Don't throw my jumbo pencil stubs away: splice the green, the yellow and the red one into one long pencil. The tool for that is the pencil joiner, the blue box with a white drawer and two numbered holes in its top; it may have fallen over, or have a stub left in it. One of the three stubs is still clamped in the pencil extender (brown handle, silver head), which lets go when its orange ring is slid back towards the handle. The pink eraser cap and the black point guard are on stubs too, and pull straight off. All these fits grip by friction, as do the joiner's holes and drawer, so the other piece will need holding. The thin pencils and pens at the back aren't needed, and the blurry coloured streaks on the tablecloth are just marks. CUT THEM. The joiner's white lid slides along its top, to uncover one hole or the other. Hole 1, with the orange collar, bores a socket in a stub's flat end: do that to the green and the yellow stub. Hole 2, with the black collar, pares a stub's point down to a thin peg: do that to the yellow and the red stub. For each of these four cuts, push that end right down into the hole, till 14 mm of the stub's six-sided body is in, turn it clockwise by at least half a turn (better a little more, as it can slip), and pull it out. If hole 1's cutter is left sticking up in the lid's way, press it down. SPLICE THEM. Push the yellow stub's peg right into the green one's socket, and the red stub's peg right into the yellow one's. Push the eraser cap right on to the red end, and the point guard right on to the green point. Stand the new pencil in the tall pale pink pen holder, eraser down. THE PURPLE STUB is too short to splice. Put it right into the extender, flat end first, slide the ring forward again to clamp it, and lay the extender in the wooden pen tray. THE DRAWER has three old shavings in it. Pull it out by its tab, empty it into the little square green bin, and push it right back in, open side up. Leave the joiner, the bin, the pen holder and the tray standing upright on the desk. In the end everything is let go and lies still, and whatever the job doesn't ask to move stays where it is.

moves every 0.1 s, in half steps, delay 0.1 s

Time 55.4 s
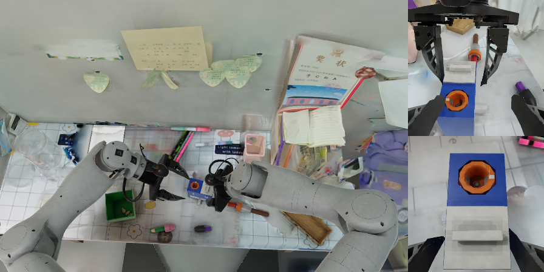C566 R502794328455589511524500597065e589693285 L486778327579558482479499402070e396721272

R514474498 L470488498501496506500
R516474499 L470490498501496506500
R512478497 L474490498
R508478496 L474492498502498504500
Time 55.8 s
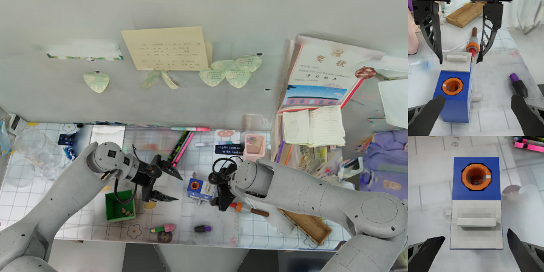C566 R505789328455589511524500597065e592690283 L481777326577561484481498402070e392718269

R501476491500496500500 L472490497501496506500
R499470492 L471490496501496506500
R500470493500496500500 L470490498501496506500
R499470492 L471490499501496506500
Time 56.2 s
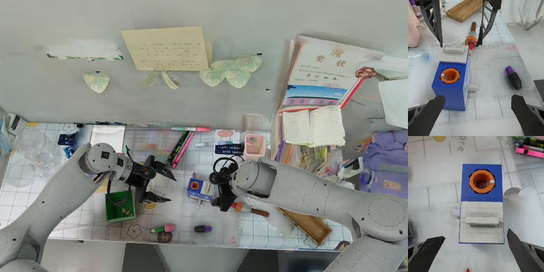C566 R505784326455589510522500598065e594687282 L476775325575564486483498401070e389715267

R501476496 L477492498
R493478493500496503500 L480492498500498503500
R487480488500494503500 L480492498499498504500
R484478488502494501500 L478490499501498506500
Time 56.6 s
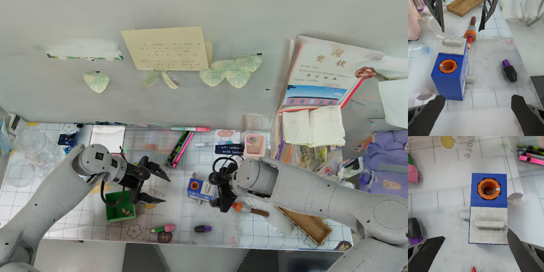C566 R504780324454588509519501598065e595685281 L471774324574567487485498401070e386713265

R484478488500494500500 L477490501
R482478487499494502500 L476490502502496504500
R481478486500492503500 L476490500
R481480486500492503500 L477490498502498504500
